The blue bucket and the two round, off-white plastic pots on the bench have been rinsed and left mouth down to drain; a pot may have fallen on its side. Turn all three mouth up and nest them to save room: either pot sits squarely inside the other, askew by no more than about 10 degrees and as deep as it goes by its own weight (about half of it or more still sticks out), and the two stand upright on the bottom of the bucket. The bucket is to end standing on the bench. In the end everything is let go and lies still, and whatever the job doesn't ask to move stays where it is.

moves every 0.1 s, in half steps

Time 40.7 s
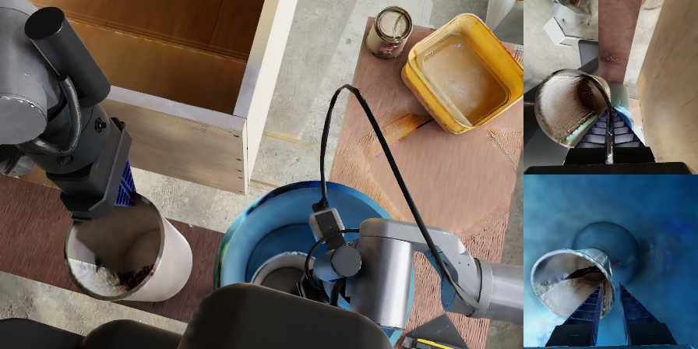C577 R524749261485599506595512529031e595673242 L457690283514596476514522597008e386639277

R502480501
R503466503
R505458503
R504440505 L520492504503498497493e511488507
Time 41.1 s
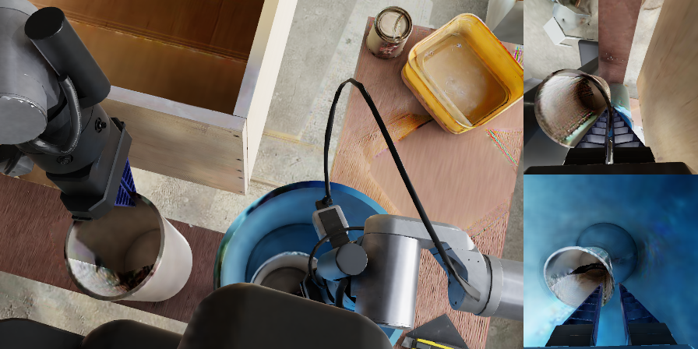C577 R525743260485599506595513529031e596670243 L457690283514596476514522597008e386639277

R504426507 L542486508505498494493e523490520
R503408510 L571482508
R503396510 L595480509
R502392514 L609482494
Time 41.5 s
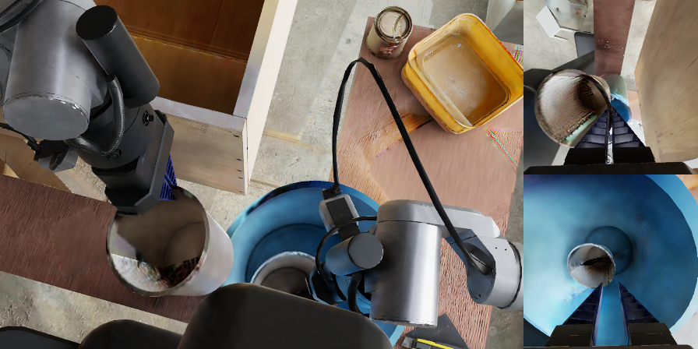C577 R526723261485599505595513529031e597658245 L473687284516596478513520597008e399640288

R502394514 L614484483500502500493
R526418530506502505500 L618492475e612482548
R549440544507502510500 L617498473501502502493e613474535
R575464555505504515500 L611504460
